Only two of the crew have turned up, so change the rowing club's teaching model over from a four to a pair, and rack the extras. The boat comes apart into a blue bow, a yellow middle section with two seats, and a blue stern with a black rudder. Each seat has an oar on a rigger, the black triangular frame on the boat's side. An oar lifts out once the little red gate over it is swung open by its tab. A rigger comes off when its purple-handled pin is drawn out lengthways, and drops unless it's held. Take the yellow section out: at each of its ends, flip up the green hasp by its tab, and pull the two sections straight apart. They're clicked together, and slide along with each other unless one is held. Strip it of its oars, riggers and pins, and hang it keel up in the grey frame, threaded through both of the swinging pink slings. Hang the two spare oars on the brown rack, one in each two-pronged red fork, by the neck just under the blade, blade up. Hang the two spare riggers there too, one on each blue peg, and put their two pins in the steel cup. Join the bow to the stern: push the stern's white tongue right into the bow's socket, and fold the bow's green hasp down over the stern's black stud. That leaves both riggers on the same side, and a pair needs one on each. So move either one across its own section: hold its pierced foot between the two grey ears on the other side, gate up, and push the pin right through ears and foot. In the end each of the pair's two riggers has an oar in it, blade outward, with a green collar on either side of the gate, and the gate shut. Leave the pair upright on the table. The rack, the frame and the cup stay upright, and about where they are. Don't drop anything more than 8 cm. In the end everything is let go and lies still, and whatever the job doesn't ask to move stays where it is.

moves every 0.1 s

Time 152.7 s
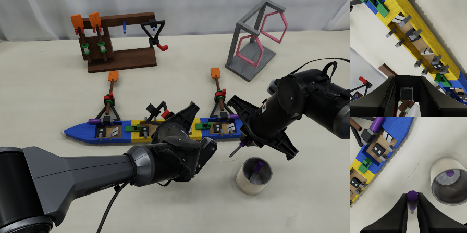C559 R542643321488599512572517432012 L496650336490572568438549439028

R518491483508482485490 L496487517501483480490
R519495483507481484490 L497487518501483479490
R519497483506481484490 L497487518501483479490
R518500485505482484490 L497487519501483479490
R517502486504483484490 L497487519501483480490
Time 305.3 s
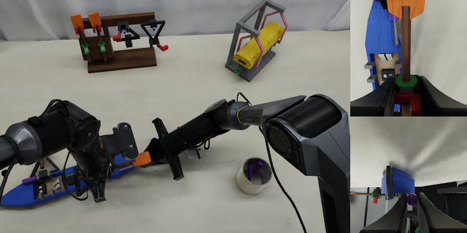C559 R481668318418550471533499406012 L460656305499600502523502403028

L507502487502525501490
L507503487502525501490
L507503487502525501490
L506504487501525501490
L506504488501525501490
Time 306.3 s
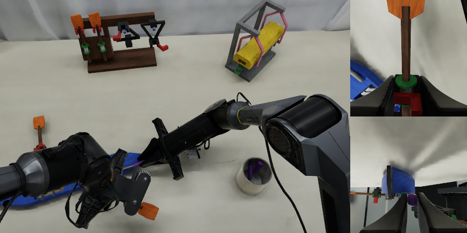C559 R481668318418550471533499406012 L465660294498600503459502409028

L506506488501525502490
L506507488500525502490
L505508488500525502490
L504511490500523502490
L502513493499520503490
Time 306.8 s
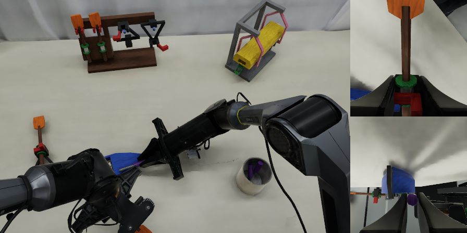C559 R481668318418550471533499406012 L467664289497600504429501429028

L501513495499516502490
L500508497500511502490
L499507499500507501490
L498508500500505501490
L497510501500505501490
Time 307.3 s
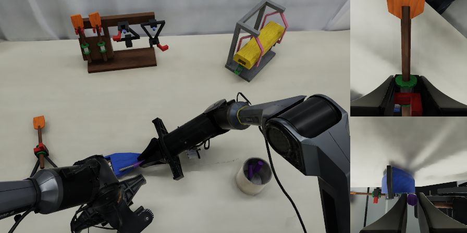C559 R481668318418550471533499406012 L467667288497600504421500438028

L497510501500505501490
L497508501500505501490
L498506501500503501490
L498503501
L498502500
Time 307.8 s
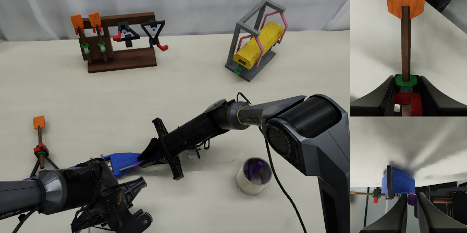C559 R481668318418550471533499406012 L467669289497600505419500442028

L498502500
L498502500
L498502500
L498502500
L498501500
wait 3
R498499500 L498500504
R495499500 L498500508
R494499500 L497500510501501501490
R493499499 L499499512
R494500499 L501498509
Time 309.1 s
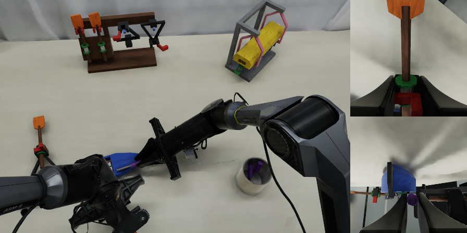C559 R479668318418550471534500406012 L465670291495600505418499443028

R494500499 L502498506
R496500500 L502498504
R498500501 L502498503
L506498504
L509499506
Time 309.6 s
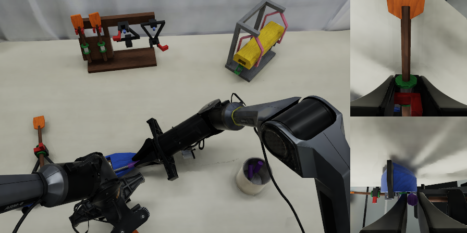C559 R477668318418550471534500406012 L466670292495600505418499443028

L511499507
L511498507
L509498505
L506498503
L506498502
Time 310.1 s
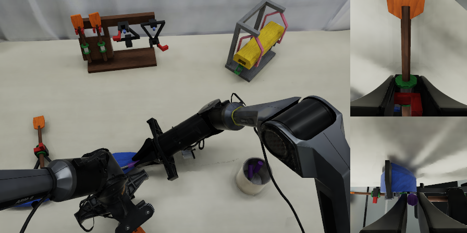C559 R477668318418550471533499406012 L467670293494600505418498442028

L506497502
L503498503502504499490
L501498503502507499490
L499498503502510499490
L497498503501511499490
L497498503501511498490
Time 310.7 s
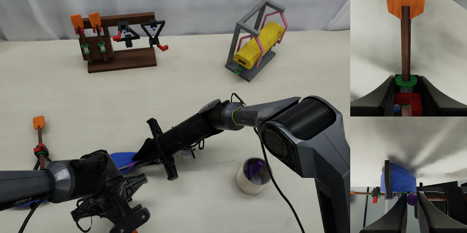C559 R477668318418550471533499406012 L466671293493600505413497450028

L497498503502510498490
L497497503502510498490
L497497503502509498490
L496497504501509498490
L496498504501509498490
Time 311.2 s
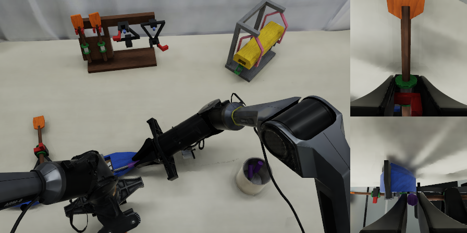C559 R477668318418550471533499406012 L463671293495600506408497462028

L498498503501506498490
L500497502501503498490
L502497502
L502497501
L502497501
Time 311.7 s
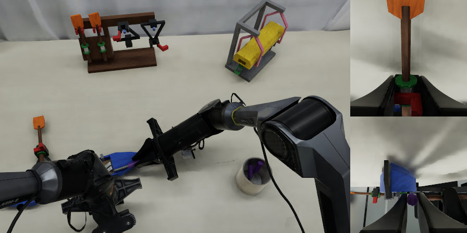C559 R477668318418550471533499406012 L462671294495600506406498466028

L503497501
L503498501
L502498501
L503497501
L503497501
L502498501
L502498501
L503497501
L503497501
L502497501
L503497502
L503497501
R497500498499499500490 L502498501
R495500497 L502498501
R495500496 L503498501
R496500496 L503498501
R498500497 L502498501
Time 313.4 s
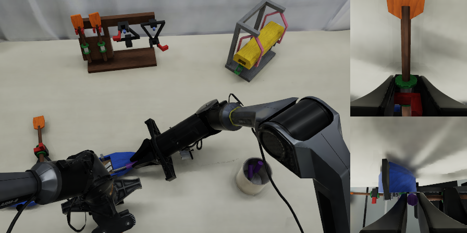C559 R476668318419550470534499406012 L462671294496600506406498466028

L503498501
L503498501
L502498501
L502498501
L503498501
L503498501
L503498501
L503498501
L502498501
L502498501
L502498501
L502498501
L502498501
L502498501
L502498501
L502499501
L502499501
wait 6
L501500501
R501500499 L501501501
hold
hold
hold
hold
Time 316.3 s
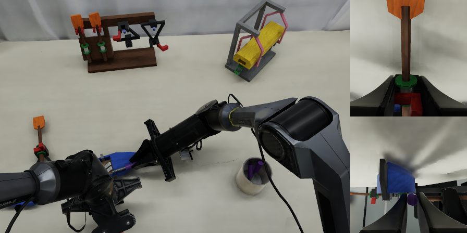C559 R476668317419550470534498406012 L462670294496600506406499466028

hold
hold
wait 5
R498499500 L500502500
R496500500 L500503499
R494500499 L500503499
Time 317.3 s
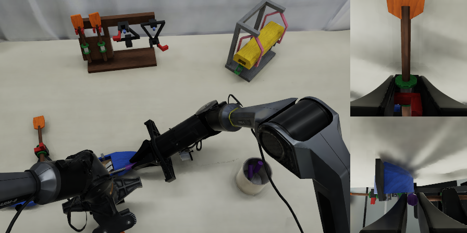C559 R476668317419550469534498406012 L463671294497600507406500465028

R492499499 L499502499
R492499500 L498501499
R492499501 L498501499
R489499501 L498501499
R485499500 L498501499
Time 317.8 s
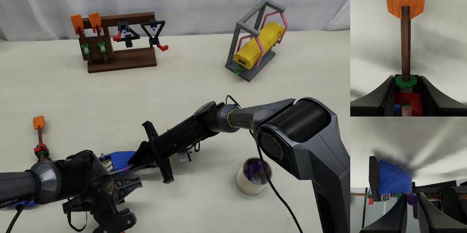C559 R475668316419550469534498406012 L463671294497600507406500465028

R482499498 L499501499
R480499496
R483500495
R485501495
R485501495
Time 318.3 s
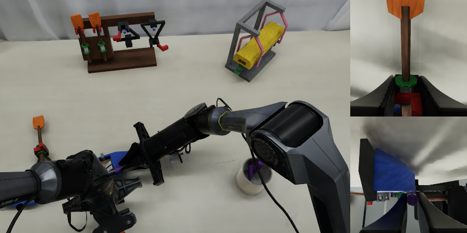C559 R469668315419550470534499406012 L463671294497600507406500465028

R486501495
R489501497
R490500497 L500500499
R489500497 L502500500
R489500497 L502500500
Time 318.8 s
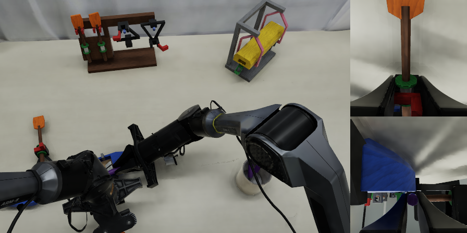C559 R466668313419550470534499406012 L463671294497600507406500465028

R491501498 L502499500
R493500499 L502499501
R493500498 L502499501
R493500498 L502499501
R493500498 L502499501
R493500498 L502499501
R496499499500499501490 L500499500
